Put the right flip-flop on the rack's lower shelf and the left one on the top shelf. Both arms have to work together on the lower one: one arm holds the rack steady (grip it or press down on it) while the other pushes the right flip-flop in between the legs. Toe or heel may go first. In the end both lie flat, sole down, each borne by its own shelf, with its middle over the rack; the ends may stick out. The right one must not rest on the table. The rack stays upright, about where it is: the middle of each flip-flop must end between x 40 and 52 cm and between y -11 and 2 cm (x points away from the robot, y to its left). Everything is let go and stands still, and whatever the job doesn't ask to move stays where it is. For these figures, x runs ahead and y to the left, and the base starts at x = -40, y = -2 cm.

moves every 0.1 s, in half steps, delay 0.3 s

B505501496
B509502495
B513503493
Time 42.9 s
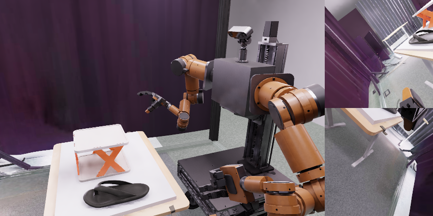C520 R470655681427563473535500406150e556647716 L538657422413537467465499593151e623640410 E500539

B517504492
B518505491
B519506490
B519506490
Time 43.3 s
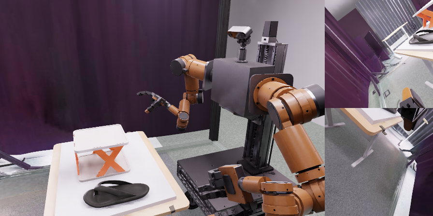C520 R469655681427563473534500406150e555647715 L536657421413537468465499594151e620640410 E500539

B519506490
B519506490
B515505492
B510504495
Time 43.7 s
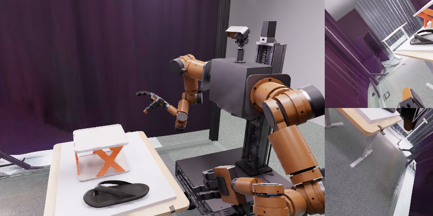C520 R466655681426563474533500405150e553647714 L529657420412537469467499594151e614640407 E500539

B506503496
hold
hold
hold
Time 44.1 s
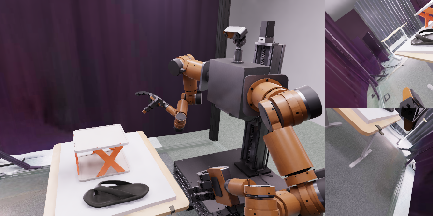C520 R465655681426563475532500405150e552647713 L525657419412537470468499595151e609640406 E500539

hold
hold
R494492492504498501464 L494494504500500500463
R488486484508494501464 L488488511502500501463
R487484481508494501500 L486488512e507484479
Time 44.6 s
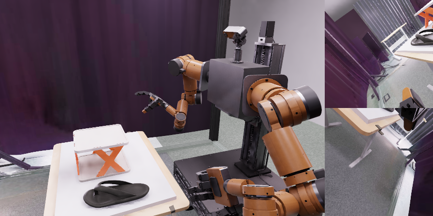C520 R465655681426563475531500405150e551648713 L524657419412537470468499595151e608639405 E500539

R489484482508494502500e501502496 L486488512e516478470
R488484479510494503500e503500497 L492490512501500498500
R488486484510494501500 L488488511
R490488486506494502500 L489490509e507482477
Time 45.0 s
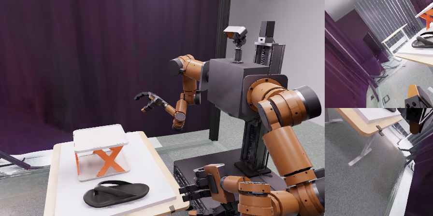C520 R462652677426563476536506407115e549648713 L521654422412537470467498595115e608638403 E500539

R490486484506496502500 L488490511502500501500e512478475
R489484482508494502500 L490492511
R487484481508494502500 L488488511501498498500
R487484481510494501500 L487486513
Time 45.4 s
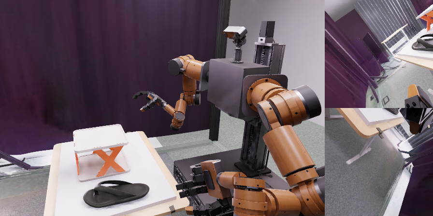C520 R460650674427564478539513409115e548648714 L518652424412537471467497594115e608635399 E500539

R489484482508494501500 L487486513502500501500e493488489
R489484482508494502500 L486488512e495488490
R490488484508494502500 L491492510
R490488484508496502500 L491490510502500501500
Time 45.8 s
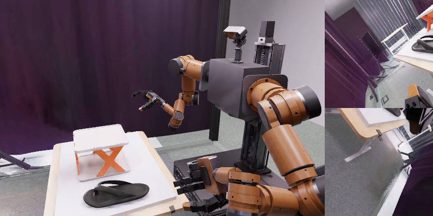C520 R457646670427565479543519412115e545648714 L515649427413538470466496594115e606633398 E500539

R489484482508494502500 L488490511
R487484481508494501500 L486488510
R487484481508494501500 L486488512503500499500
R487484481508494502500 L487490513
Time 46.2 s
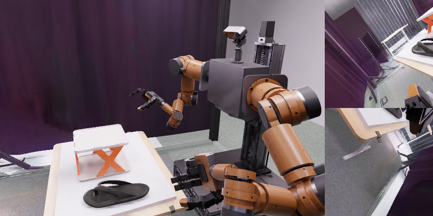C520 R455643666427565479547525415115e542648715 L513648429413539470466495594115e604632397 E500539

R489484482510494503500 L488488511
R492488485508494502500 L491490508502498501500
R490490486508494502500 L489492509
R487488481510494501500 L487492513
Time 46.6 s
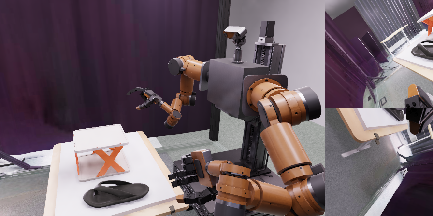C520 R452640661427566481550532419115e539648716 L510645431413540471466495594115e601631397 E500539

R488486479510494501500 L487492513502500501500
R488486479510492503500 L486492512
R487486481511492504500 L486492512503498499500
R491492489508496501500 L492496506
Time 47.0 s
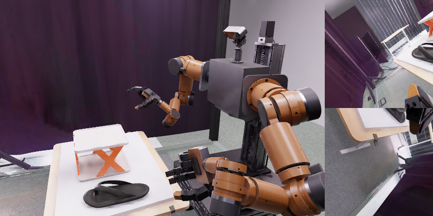C520 R450638658428567482553538424115e536647717 L508644434413540470465493593115e598631397 E500539

R492496487510492501500 L491498508
R488496479518486504500 L486498512502500501500
R485494481520488504500 L485496514504500499500
R487500481518488504500 L487502513504498499500
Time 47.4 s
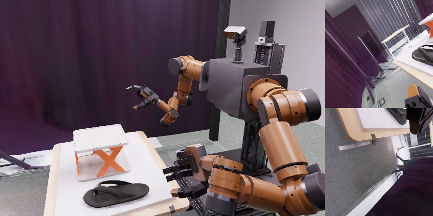C520 R447636654428567483557544431115e532646720 L505643436414541470464492593115e596630398 E500539

R488508479518486504500 L486506512
R487510481520488504500 L485508514503498499500
R487510481524484504500 L486508512504498499500e490512518
R487510481528482505500 L487510513506498500500e492512518
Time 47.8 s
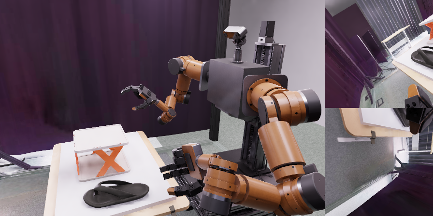C520 R444637649427567486562555445115e527643725 L502643438414541470463490592115e594631399 E500539

R487510483525484506500 L487510513506498500500
R487510481522486503500 L487510513
R487510481520488502500 L487510513503498499500
R487510483522484505500 L486510512505498497500
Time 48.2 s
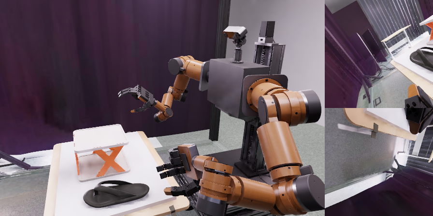C520 R441639645427567489566566465115e521638731 L499646441415543470462487591115e593633402 E500539

R487510483527482507500 L486510512504498499500
R485510482526484504500 L487510513504498499500
R485510481520486502500 L488510511
R487510481520488504500 L488510511504498499500
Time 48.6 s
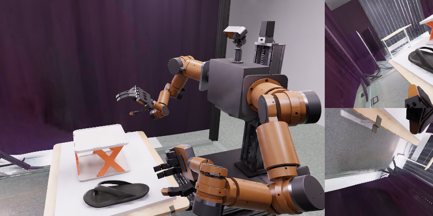C520 R439642640426567493567573486115e515632736 L496648444415544470460485590115e591634404 E500539

R487510481523484505500 L487510513
R487510481528480505500 L486510512504498499500
R487508483525484506500 L486510512
R487508483520486504500 L487512513504498499500
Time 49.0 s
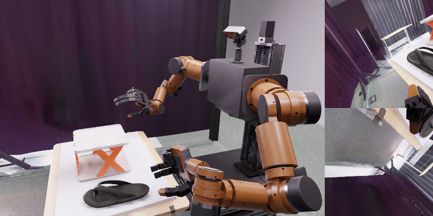C520 R436645636425566496566575506115e508625740 L493650446416546471459482589115e590635407 E500539

R487510481520488504500 L487510513
R485508481519488506500 L487510513503498499500
R485508481518486504500 L487510513504498499500
R485508482520488504500 L487510513
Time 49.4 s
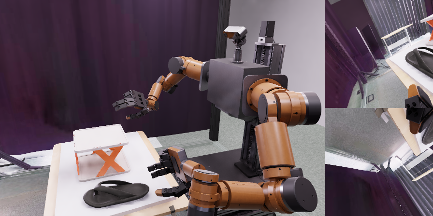C520 R433647631423564498561574527115e500618742 L490653449417547471458480588115e589636409 E500539

R485508481523486505500 L486510510504498499500
R487508481528482505500 L486510512506498500500
R485508481525484506500 L487510513504498499500
R483506480519486506500 L487510513
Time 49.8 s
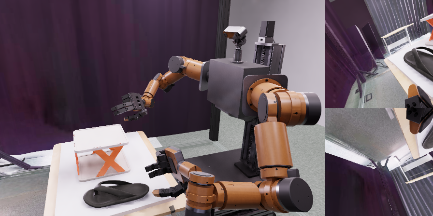C520 R430650627422562500555570545115e494611742 L487655451417548471456477587115e587637412 E500539

R485508481518486504500 L487510513503498499500
R485508482523484505500 L487510513505498497500
R485506481529482507500 L486510512506498500500
R483504480525484506500 L486510512
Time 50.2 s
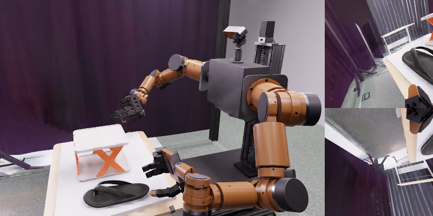C520 R428653622420560501547562563115e486603739 L484658454418550471455475586115e586638415 E500539

R481504479519486506500 L487510513503498499500
R485506481517488506500 L488510511504498499500
R491502489510494503500 L494506506
R491500489511492504500 L494504506
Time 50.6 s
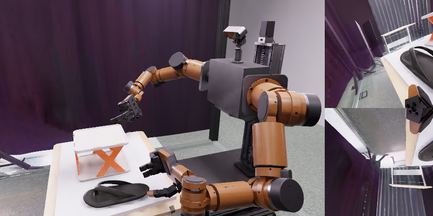C520 R425655618418557502536549579115e480596735 L481660457419551471453473584115e585639417 E500539

R492506487520486504500e470456469 L491506508503500499500
R487500487517488507500e472456470 L491506508
R487502489511494504500 L491506508503498499500
R492504487506496502500 L493506508
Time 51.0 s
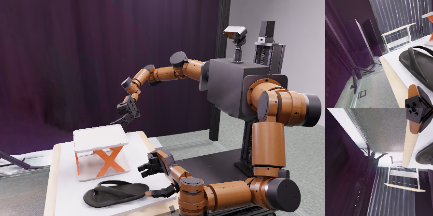C520 R423657615417555502529540587115e475591731 L479662458419552472453471583115e583640419 E500539

R494502487504496501500 L494504506
R494504492506496500500 L494504504
R494504492506496502500 L494504504
R495502490 L494504504
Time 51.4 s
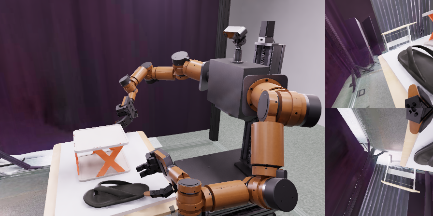C520 R421658613416554502525535591115e471587726 L478663460420552472452471583115e582640421 E500539

R496502492502498501500 L496502505
R497504495 L496502505
R496504494 L495502503502500501500
R497504495e493492489 L497502503
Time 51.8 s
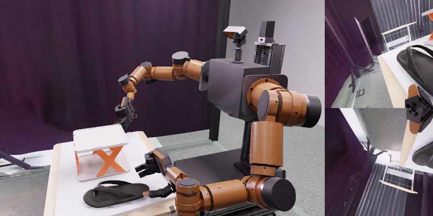C520 R420659611416553502522532592115e470586723 L477664461420552472452471583115e581640421 E500539

R497502495e495492490 L497502503
R497502497502498501500 L497502503
R499502496
R497500495 L497502501
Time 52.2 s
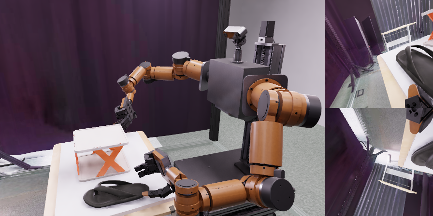C520 R419660610415553502522532592115e469585721 L476664461420553472452470582115e581640422 E500539

R497502497 L497502501
R499502497 L497500503
R499502496 L497502503
R497502495
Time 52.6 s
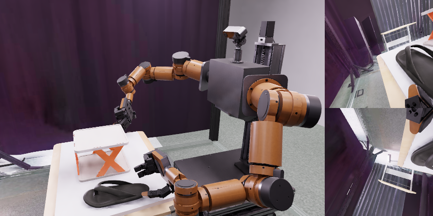C520 R418660610415553501521531593115e468585720 L476665462420553472452470582115e581640422 E500539

R497502497 L497502501
R499502497 L497502503
R499502496502500501500
R497502495 L497500501
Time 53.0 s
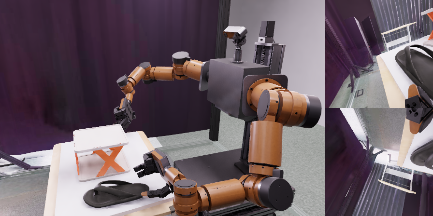C520 R418660609415553501521532593115e468586719 L475665462420552472452470582115e580640423 E500539

hold
hold
hold
hold
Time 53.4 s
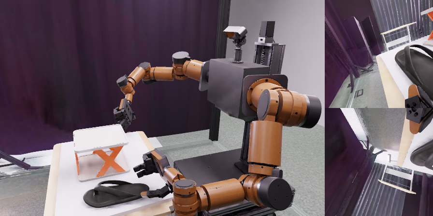C520 R418661608415553502521531593115e468586718 L475666463420553472452470582115e580640423 E500539

R495508503
R488518505
R486520504
R487520502
R489518507501502498500
R490514511e496496492
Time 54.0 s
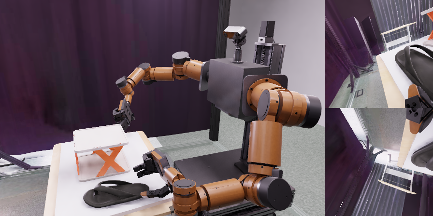C520 R415664609415553502521531593115e468587717 L475666463420553472452470582115e580640423 E500539

R493508517e498492499
R495504522
R496500524
R496500526
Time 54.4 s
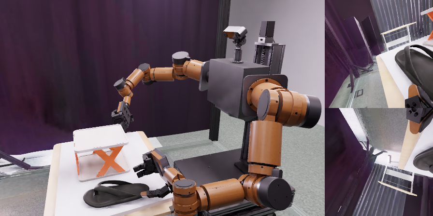C520 R414667611415553502522531593115e467588716 L475666463420553472452470582115e580640423 E500539

R497500522
R498500518
R503500509
R508498502
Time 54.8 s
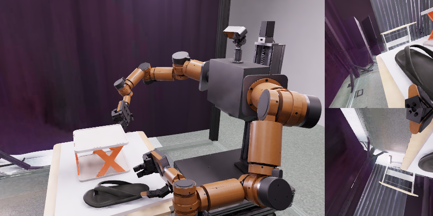C520 R413667616415553502522531593115e468587719 L475666463420553472452470582115e580640423 E500539

R513496498
R518494495
R521492494
R523492495
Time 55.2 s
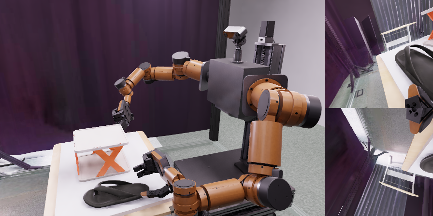C520 R415666617415553502522530593115e469587721 L475666463420553472452470582115e580640423 E500539

R523492493
R521492492
R521494492
R521494492
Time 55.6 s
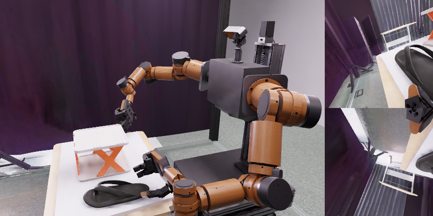C520 R420665615415553502522530593115e469586723 L475666463420553472452470582115e580640423 E500539

R518496489
R515498486
R514500482
R513502479
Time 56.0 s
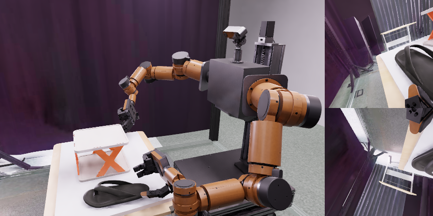C520 R424664613415553503522530593115e470586723 L475666463420553472452470582115e580640423 E500539

R511502478
R511502478
R512502476
R511502478
